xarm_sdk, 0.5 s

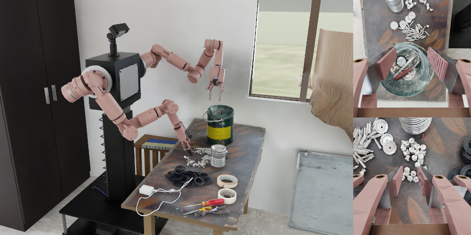R 414 -3 82, 33 26 -91, 30 -94 -16, 26. L 469 297 316, 1 -26 -97, -100 -1 0, 53. Camera 939 -1676 929, -32 88 -34, 94 34 0
right.set_servo_cartesian([414.2, -3.4, 82.2, -170.0, -23.0, 13.6])
right.set_gripper_position(269)
left.set_servo_cartesian([468.8, 297.0, 315.5, -179.8, -14.9, -89.7])
left.set_gripper_position(557)

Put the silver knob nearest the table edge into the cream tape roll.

right.set_servo_cartesian([359.1, 45.4, 69.0, -168.5, -5.1, -18.1])
right.set_gripper_position(278)
left.set_servo_cartesian([468.8, 297.3, 315.5, -179.8, -14.8, -89.7])
left.set_gripper_position(565)
